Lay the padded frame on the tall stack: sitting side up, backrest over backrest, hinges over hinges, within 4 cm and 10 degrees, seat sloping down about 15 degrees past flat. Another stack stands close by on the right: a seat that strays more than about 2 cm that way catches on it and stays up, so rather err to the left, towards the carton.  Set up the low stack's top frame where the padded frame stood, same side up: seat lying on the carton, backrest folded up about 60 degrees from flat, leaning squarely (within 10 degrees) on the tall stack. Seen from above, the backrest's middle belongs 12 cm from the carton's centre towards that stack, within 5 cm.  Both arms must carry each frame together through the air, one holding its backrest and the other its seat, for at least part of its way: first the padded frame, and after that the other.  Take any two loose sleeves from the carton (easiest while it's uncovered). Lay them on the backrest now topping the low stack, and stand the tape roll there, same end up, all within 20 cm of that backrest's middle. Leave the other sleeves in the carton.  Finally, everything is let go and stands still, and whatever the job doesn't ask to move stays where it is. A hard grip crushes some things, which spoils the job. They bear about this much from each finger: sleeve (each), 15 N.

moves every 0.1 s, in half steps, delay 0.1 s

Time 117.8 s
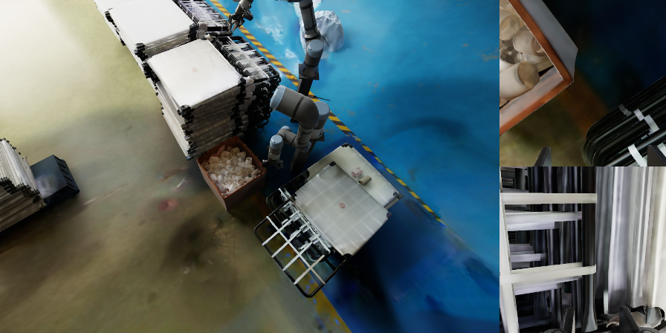C564 R469767657447582479433444450039 L541875433499599486600500490077

L372506706500572500500
L374508706500572500500
L382514711500572498500
L387520713500574500500
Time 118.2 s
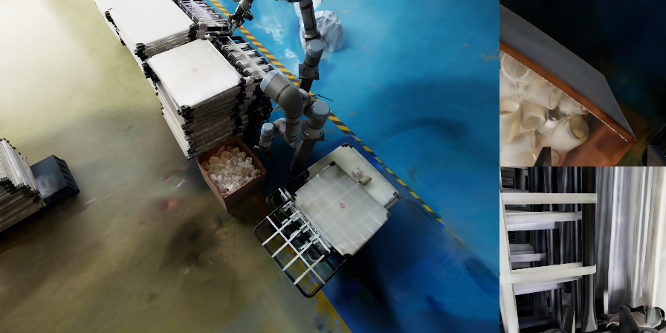C564 R469767657447582479433444450039 L524876461494599487591500458077

L409540715500576500500
L433560719500578500500
L474596705500576498500
L508624691500572500500
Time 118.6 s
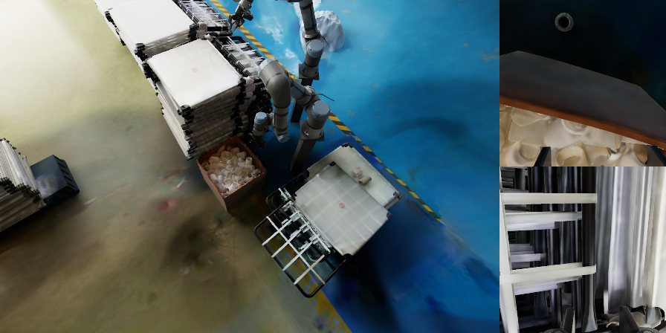C564 R469767657447582479433444450039 L515882486491599490573500431077

L527658657500560500500
L537686628500550500500
L531708589500538500500
L521724560500526500500
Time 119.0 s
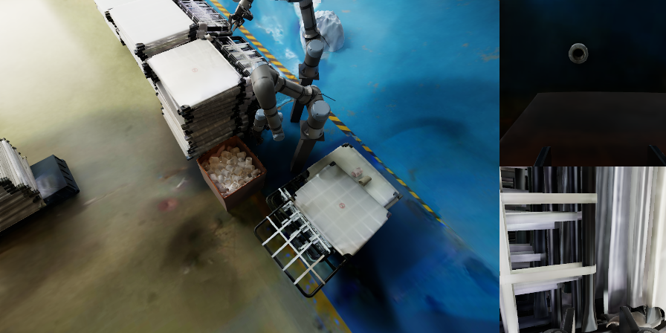C564 R469767657447582479433444450039 L517900502489599492557500418077

L509732533500516500500
L501738516500510500500
L494740503
L490742497
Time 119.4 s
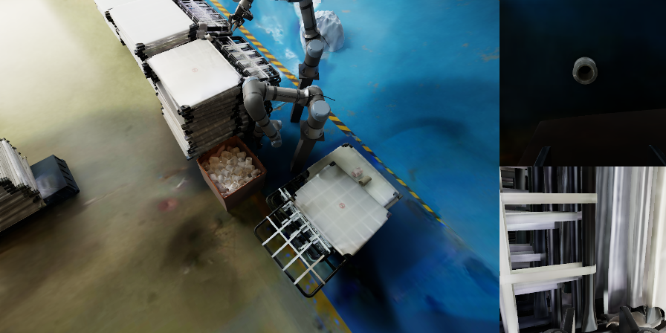C564 R469767657447582479433444450039 L517931505488599493551500414077

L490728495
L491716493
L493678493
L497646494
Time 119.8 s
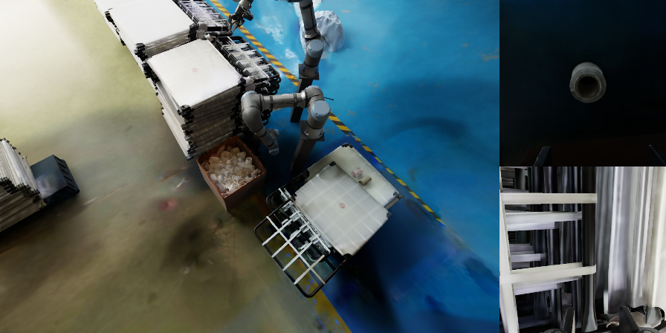C564 R469767657447582479433444450039 L516955505488599493551500414077

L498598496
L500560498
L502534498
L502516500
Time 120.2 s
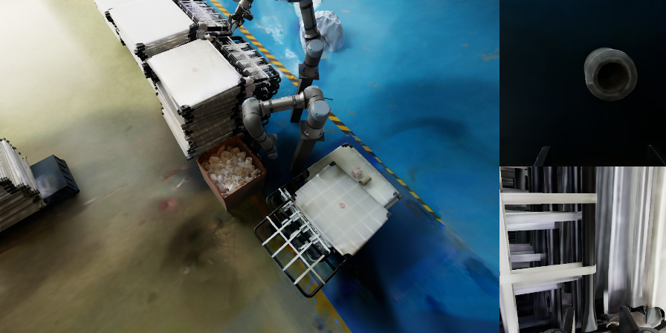C564 R469767657447582479433444450039 L515966504488599493551500414077

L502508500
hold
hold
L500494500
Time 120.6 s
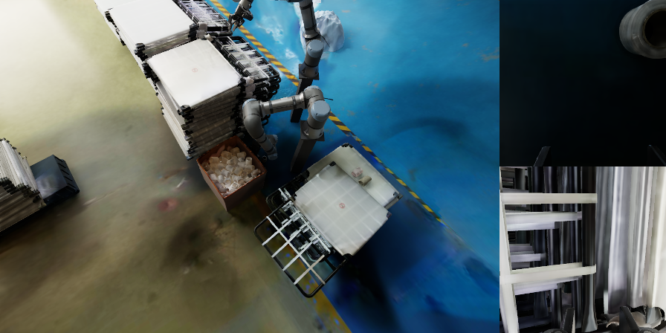C564 R469767657447582479433444450039 L515968504488599493551500414077

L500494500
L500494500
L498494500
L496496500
